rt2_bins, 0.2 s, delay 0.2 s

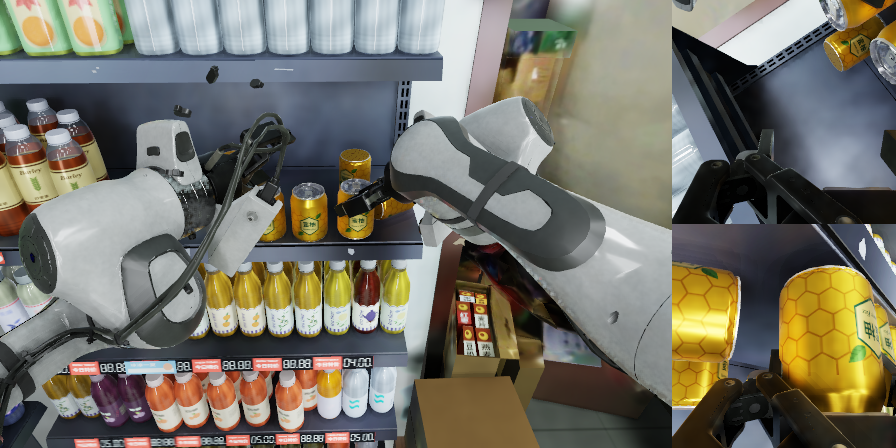R 536 98 69, 34 70 -63, -89 46 2, 65. L 447 199 192, 93 -34 -13, 7 54 -84, 82. Camera -108 2 474, 81 16 -57, 19 -98 0

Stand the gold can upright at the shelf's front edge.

0 129 130 124 128 127 128 183 128 128 128 128 128 128 20
